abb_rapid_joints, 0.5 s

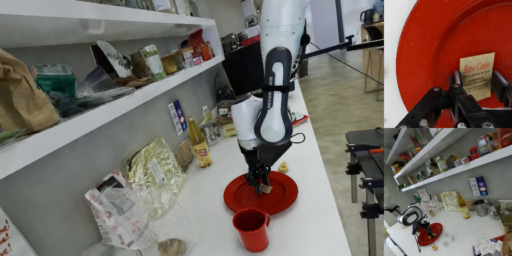R joints 9 33 -4 -132 6 166 27, 505 45 14, 1 0 -100, 44 90 0, 40. Camera 332 716 525, 47 -83 -29, -87 -38 -31
MoveAbsJ [9.4,33.3,-3.7,-132.5,5.5,166.1,26.8], vmax, fine, tool0;
g_MoveTo 40.0;

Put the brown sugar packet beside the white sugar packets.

MoveAbsJ [4.8,23.4,-5.1,-139.3,3.6,162.2,16.5], vmax, fine, tool0;
g_MoveTo 24.3;
